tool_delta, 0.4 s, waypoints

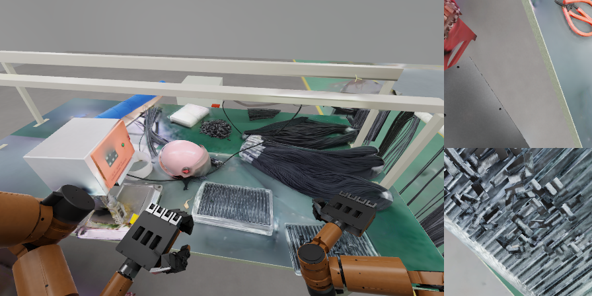R 471 719 421, 14 99 2, -99 14 -7, 23, tips -95 -80 143, -91 -107 142, -60 -115 142, -38 -91 42, -19 -109 35. L -118 628 301, 37 92 17, -17 -11 98, 41, tips -94 77 146, -98 118 149, -73 135 148, -37 90 43, -19 109 34. Base. Head 0 39. Camera 787, 0 63 78, 100 0 0

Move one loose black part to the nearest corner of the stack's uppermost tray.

R483606477500493447499t500500500i500499500m500500500r500500500l500500500 L500500500500500500499t500500500i500500500m500500500r500500500l500500500 B500500500
